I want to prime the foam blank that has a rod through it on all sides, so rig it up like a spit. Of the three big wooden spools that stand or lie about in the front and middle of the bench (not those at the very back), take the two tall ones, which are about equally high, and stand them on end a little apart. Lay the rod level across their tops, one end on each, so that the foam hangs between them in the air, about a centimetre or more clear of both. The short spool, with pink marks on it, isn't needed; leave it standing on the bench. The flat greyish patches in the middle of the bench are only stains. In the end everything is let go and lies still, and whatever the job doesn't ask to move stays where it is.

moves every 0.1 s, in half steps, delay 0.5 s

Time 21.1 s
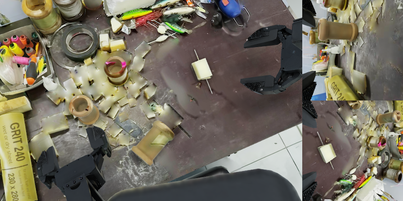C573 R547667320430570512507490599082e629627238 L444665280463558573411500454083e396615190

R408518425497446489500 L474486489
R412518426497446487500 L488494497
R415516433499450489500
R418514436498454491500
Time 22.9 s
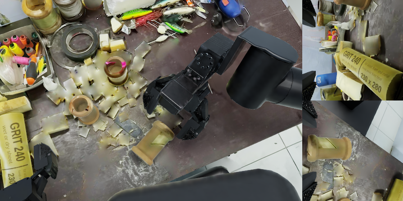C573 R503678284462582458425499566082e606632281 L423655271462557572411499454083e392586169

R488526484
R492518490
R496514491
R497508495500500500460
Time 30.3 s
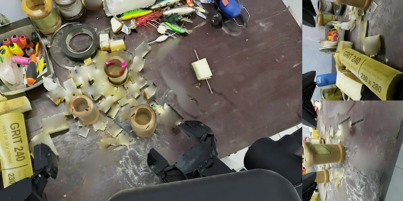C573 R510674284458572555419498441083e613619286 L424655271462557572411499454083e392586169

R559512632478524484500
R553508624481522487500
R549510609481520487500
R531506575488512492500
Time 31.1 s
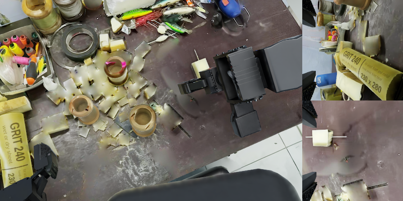C573 R533681321488595529405498467083e621599289 L424655271462557572411499454083e392586169

hold
hold
hold
hold
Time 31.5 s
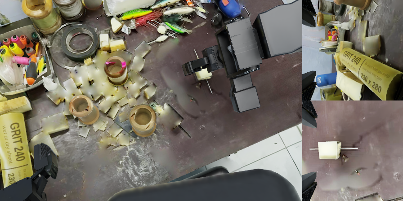C573 R536682330493596525404500472083e619599291 L424655271462557572411499454083e392586169

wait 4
R499520504
R498538506500498500500
R500554506
R502558509
R500550508
R502540507
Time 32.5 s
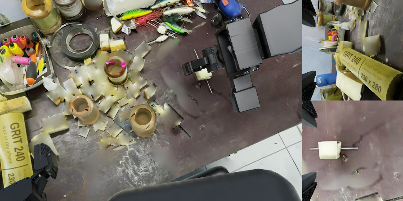C573 R536682330493596526404500472083e618600291 L424655271462557572411499454083e392586169

R503526505
R504518501
R502510501498500499460
R502508501498500499460
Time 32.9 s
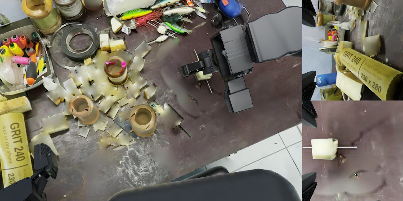C573 R535691332492596526404500471083e616603292 L424655271462557572411499454083e392586169

R502504501498500499460
R501502498500500500460
R500502500500500500460
R500502500500500500460
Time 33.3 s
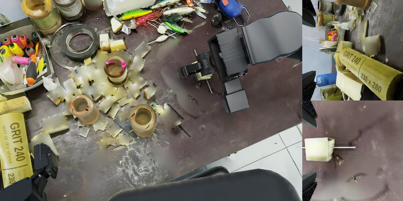C573 R535696333493596526404500471080e615605293 L424655271462557572411499454083e392586169

R502502499500502500460
R502502499500502500461
R502502499498500499461
R504502499
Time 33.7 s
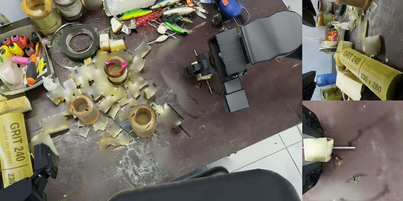C573 R535696333493596525404500471042e614605293 L424655271462557572411499454083e392586169

hold
hold
hold
R500472500
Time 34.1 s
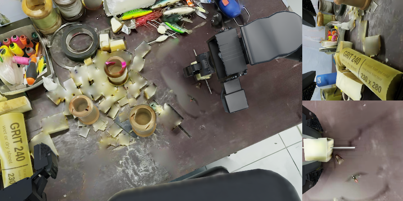C573 R535696333492596525404500471041e614605293 L424655271462557572411499454083e392586169

R500442500500498500490
R495400503504478501490
R491374504503462503490
R465372492503458503490
R441382482505458504490
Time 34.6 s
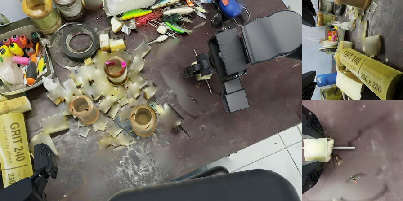C573 R535695333493597524404500471041e615604293 L424655271462557572411499454083e392586169

R410424457503454503490
R396456449504456501490e428524545
R387482436501456502490e411538544
R385494436499456504490
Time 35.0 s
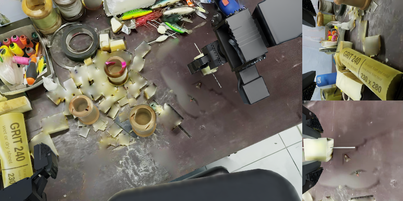C573 R534677331489597522411500455040e615598294 L424655271462557572411499454083e392586169

R389500437500456500490
R389500437502458501490
R389502437502458501490
R389502437502456501490
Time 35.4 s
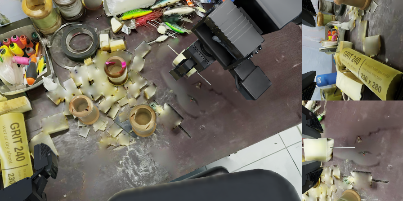C573 R513663320480596518432500426040e602598303 L424655271462557572411499454083e392586169

R401506444502462501490e387516504
R414510452500470500490e400516496
R446518471498484499490
R476520489
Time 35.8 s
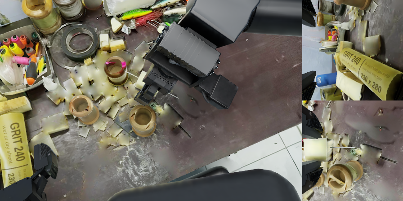C573 R493663308475596512455500411040e584602309 L424655271462557572411499454083e392586169

R496516501
R499506496
hold
hold
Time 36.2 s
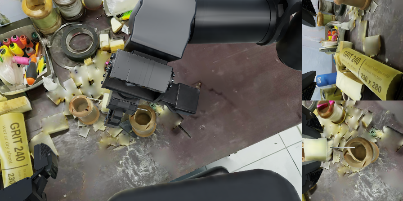C573 R474664297472596506479500402041e563605310 L424655271462557572411499454083e392586169

R498508499
R498516499
R499522498
R499522498
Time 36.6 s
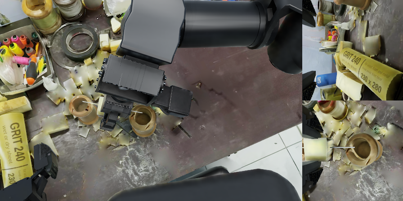C573 R473666296473596506480500402041e560606309 L424655271462557572411499454083e392586169

R499516498
R498508499e503490503
R498504501499500502540e505484505
R501502504502500501540
R502502501502500501539
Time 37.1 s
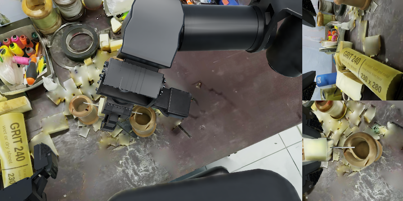C573 R473670296473596506480500402041e560608309 L424655271462557573411499454083e392586169

R500500500500500500523
R499500502500500500510
hold
hold
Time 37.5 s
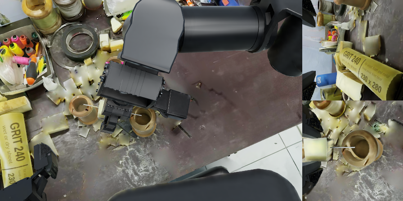C573 R472672296472596505480499402051e560607309 L424655271462557573411499454083e392586169

hold
R506476500
R511452499
R516420500
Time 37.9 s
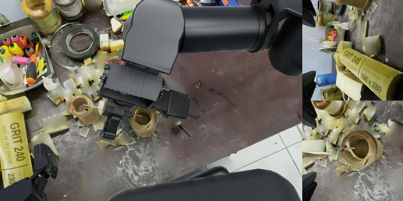C573 R472672296472596505480500402083e561607309 L424655271462557573411499454083e392586169

R523402500
R520414503
R514438504
R508472502
R503492503
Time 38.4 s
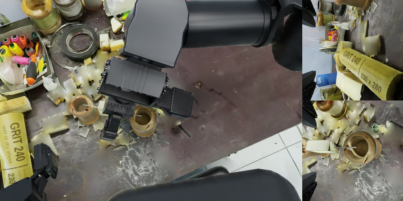C573 R474663294472596504480498402083e562602310 L424655271462557573411499454083e392586169

hold
hold
hold
hold
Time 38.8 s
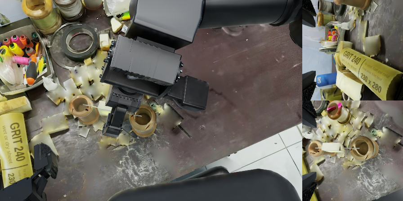C573 R477650295472596505480499402083e565593312 L424655271462557573411499454083e392586169

hold
hold
hold
hold
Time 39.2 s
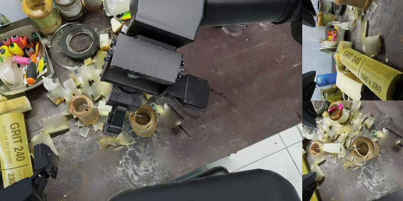C573 R477650295472596505480499402083e565592313 L424655271462557573411499454083e392586169

hold
hold
hold
hold
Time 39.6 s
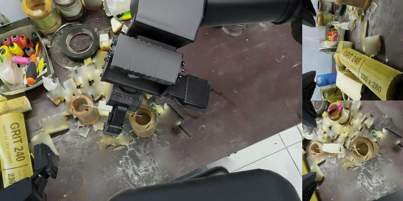C573 R477650295472596505480500402083e565592313 L424655271462557573411499454083e392586169

hold
